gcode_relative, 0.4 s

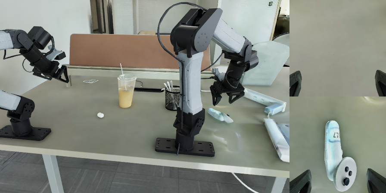R 219 -469 92, 31 9 -95, 34 -94 2, 71. L 199 250 167, 58 -16 -80, -27 -96 0, 97. Camera -596 -260 454, 91 14 -40, 15 -99 0

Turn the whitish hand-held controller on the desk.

T1 G91 G1 X-0.3 Y0.1 Z-0.1 A-0.2 B-0.1 C0.0 S70.3
T2 G91 G1 X0.4 Y-0.5 Z0.5 A0.0 B-0.2 C0.1 S98.2
